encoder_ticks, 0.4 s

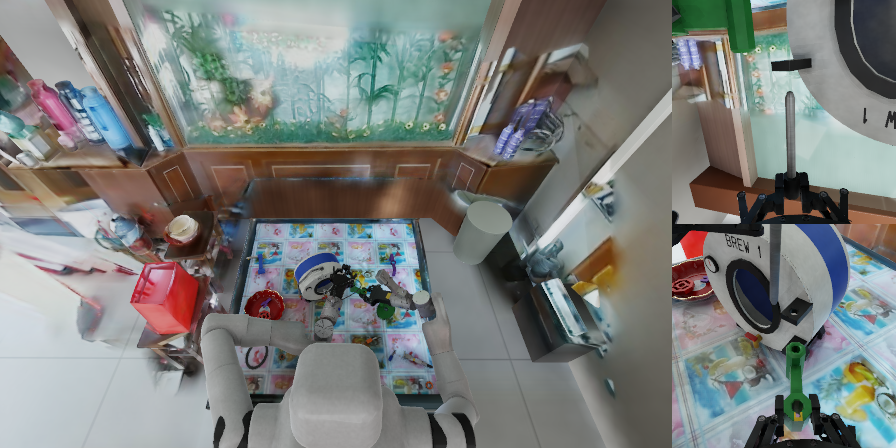R joints 18 26 -15 -88 6 27 57, 500 -100 109, 41 77 -49, 88 -47 0, 24. L joints -73 28 103 -110 110 11 -70, 522 -20 256, 96 -28 -5, 29 96 4, 15. Camera -72 14 1237, 64 0 -77, 2 -100 1
2257,2344,1880,1052,2111,2356,2695,24,1216,2372,3216,794,3300,2169,1251,15

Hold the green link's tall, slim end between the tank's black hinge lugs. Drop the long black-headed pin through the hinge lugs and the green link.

2270,2348,1861,1042,2112,2354,2725,0,1255,2346,3200,851,3350,2208,1250,0
